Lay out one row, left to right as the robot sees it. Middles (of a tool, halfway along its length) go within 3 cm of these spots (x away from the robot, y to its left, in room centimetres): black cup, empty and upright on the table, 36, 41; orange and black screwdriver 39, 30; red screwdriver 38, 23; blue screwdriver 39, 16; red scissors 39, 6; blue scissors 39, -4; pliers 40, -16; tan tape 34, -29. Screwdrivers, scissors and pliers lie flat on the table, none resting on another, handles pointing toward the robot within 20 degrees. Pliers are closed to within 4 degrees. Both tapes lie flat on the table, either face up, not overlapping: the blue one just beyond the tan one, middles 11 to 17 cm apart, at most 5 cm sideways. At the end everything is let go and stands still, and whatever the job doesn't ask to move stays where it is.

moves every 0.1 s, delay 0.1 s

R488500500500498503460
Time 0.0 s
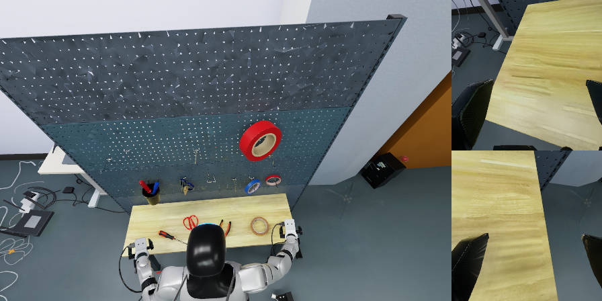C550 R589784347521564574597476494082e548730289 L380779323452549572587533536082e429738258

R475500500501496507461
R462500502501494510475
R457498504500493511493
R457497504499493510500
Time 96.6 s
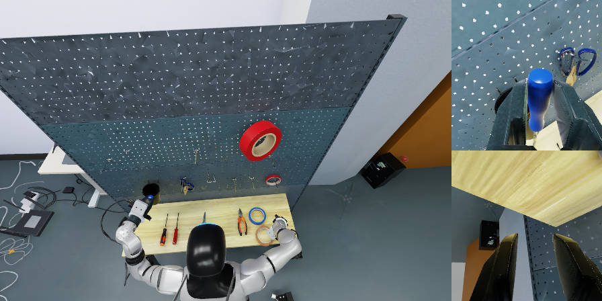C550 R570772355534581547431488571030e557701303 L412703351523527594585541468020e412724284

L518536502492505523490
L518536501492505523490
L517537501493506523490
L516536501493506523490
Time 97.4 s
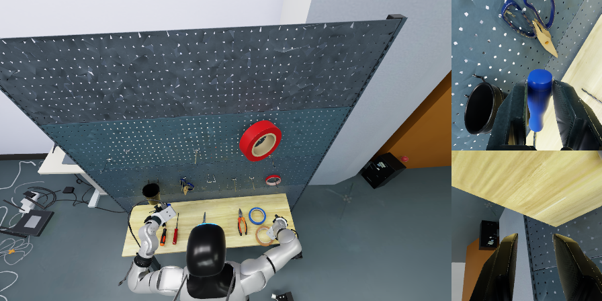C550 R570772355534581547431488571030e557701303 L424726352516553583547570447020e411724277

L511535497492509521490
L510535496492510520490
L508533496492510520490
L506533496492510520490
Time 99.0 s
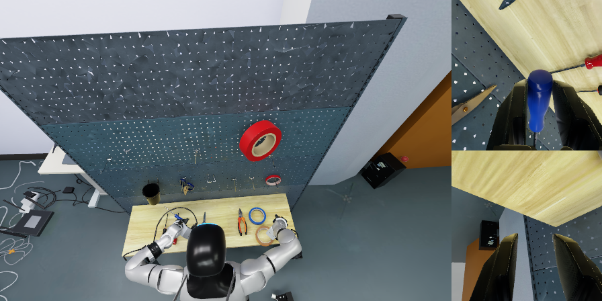C550 R570772355534581547431488571030e557701303 L439764347504585552442544432020e410717286

L497526489491518513490
L497526489492518512490
L497525489492519511490
L498524489492519510490
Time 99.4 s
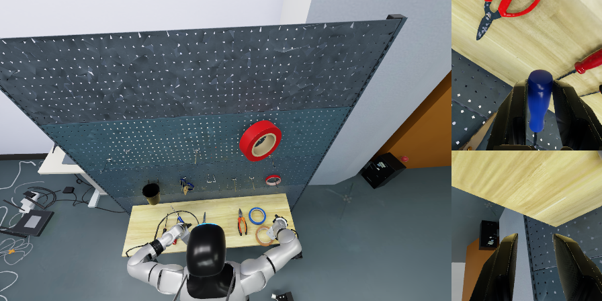C550 R570772355534581547431488571030e557701303 L440772344502590543422528444020e411718290

L497523489491519510490
L496524487491519510490
L495524487491520509490
L495524487491520508490
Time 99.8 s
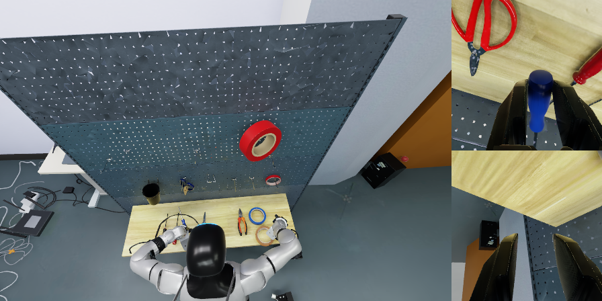C550 R570772355534581547431488571030e557701303 L442779341501594534408514464020e413718293

L496523488491520507490
L495524486491520508490
L495522490493515506490
L494520493495509504490
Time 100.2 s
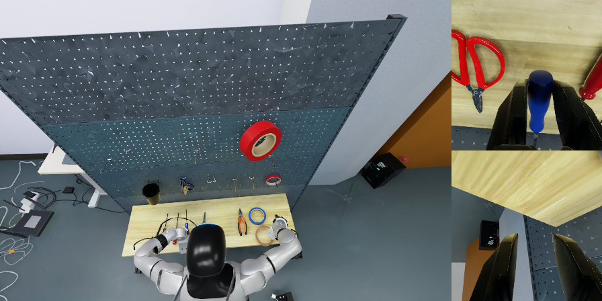C550 R570772355534581547431488571030e557701303 L442786338502597525401505486020e415719296

L494517495497505503490
L495513497498503502490
L496511498
L497510499
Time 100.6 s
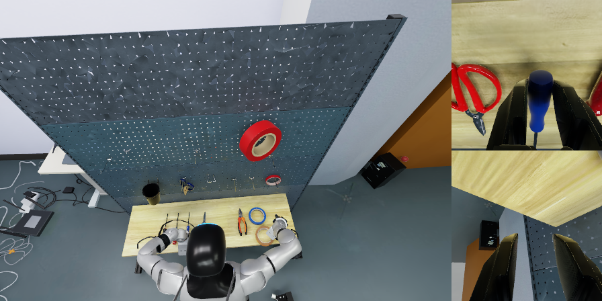C550 R570772355534581547431488571030e557701303 L442792336501598521400501497020e417721298

L497510500
L497510499
L496509499
L497506499
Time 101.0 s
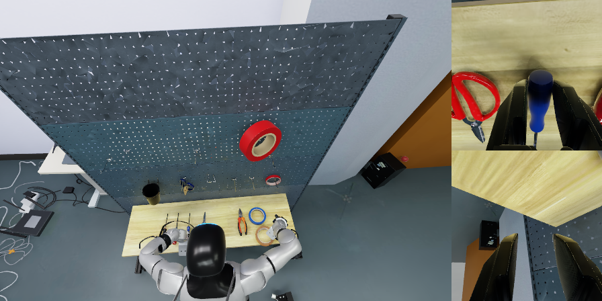C550 R570772355534581547431488571030e557701303 L442795336501598521400501498020e419722298

L497504498
L497503498
L498503498
L497503498
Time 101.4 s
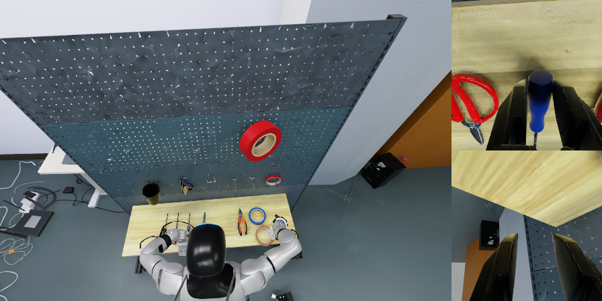C550 R570772355534581547431488571030e557701303 L442796336500598521400501498020e419723298

L498502499
hold
hold
hold
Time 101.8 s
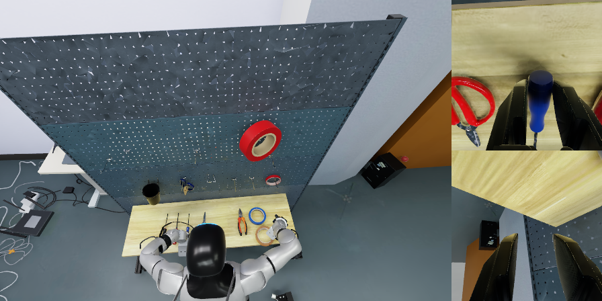C550 R570772355534581547431488571030e557701303 L441796335500598520400500497020e419723298

hold
L501500500500500500515
L501500500500500500515
L500500500500500500512
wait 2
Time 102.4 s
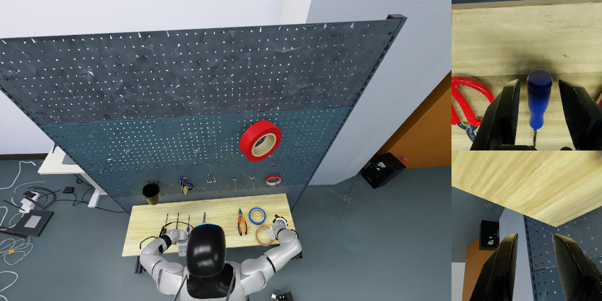C550 R570772355534581547431488571030e557701303 L441796335500598520400501497034e419723298

hold
hold
L500489498
L500479495
L504467493500499498495
